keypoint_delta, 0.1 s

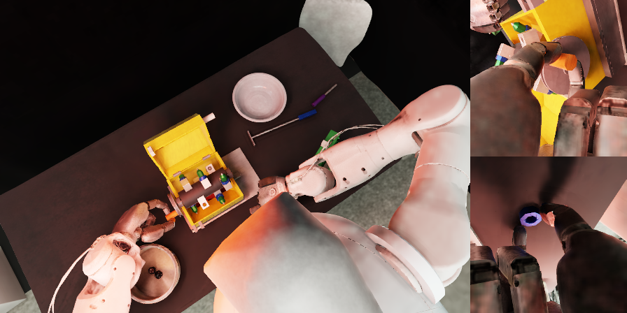R 95 1024 116, -7 98 -16, 97 3 -22, 26, tips -52 -75 196, -49 -109 197, -28 -77 96, -8 -81 89, 10 -88 81. L -175 911 89, 64 76 11, -57 37 73, 15, tips -49 81 192, -48 104 192, -29 79 95, -10 81 92, 9 87 81. Camera 1038, 0 96 27, 100 0 0

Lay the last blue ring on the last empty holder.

R500502500495500501504500499t500500500 L498493504508495490491506512t500499500
